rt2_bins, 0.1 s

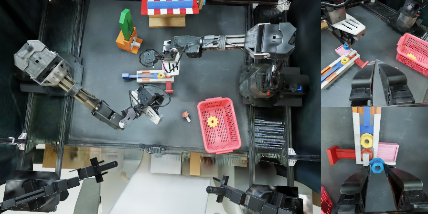R 51 -42 73, -2 7 -100, 99 16 -1, 25. L -108 -20 165, 59 -67 -45, -68 -71 16, 0. Camera -311 -21 1048, 18 1 -98, 6 -100 0

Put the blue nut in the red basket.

0 113 116 136 129 130 135 205 128 128 128 128 128 128 255
